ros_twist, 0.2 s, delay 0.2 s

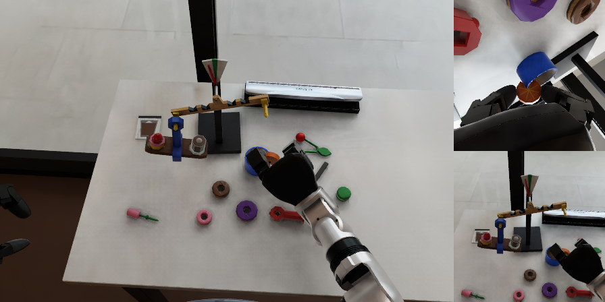R 374 -83 39, 78 17 -61, 21 83 51, 32, tips -14 58 126, -14 98 124, -48 37 56. L 203 320 125, 15 -55 -82, 99 14 8, 33, tips 23 65 122, 27 106 128, 51 42 48. Camera 0 -6 709, 50 1 -86, 1 -100 -1

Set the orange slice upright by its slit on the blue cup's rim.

right_twist: {linear: {x: -0.001, y: 0.002, z: 0.000}, angular: {x: 0.00, y: 0.00, z: 0.00}}
right_gripper: {position: 0.000}
right_thumb: {thumb_x: 0.000, thumb_y: 0.000, thumb_z: 0.000}
right_index: {index_x: 0.000, index_y: 0.000, index_z: 0.000}
right_middle: {middle_x: 0.000, middle_y: 0.000, middle_z: 0.000}
left_twist: {linear: {x: 0.000, y: 0.000, z: 0.000}, angular: {x: 0.00, y: 0.00, z: 0.00}}
left_gripper: {position: 0.030}
left_thumb: {thumb_x: 0.000, thumb_y: 0.000, thumb_z: 0.000}
left_index: {index_x: 0.000, index_y: 0.000, index_z: 0.000}
left_middle: {middle_x: 0.000, middle_y: 0.000, middle_z: 0.000}
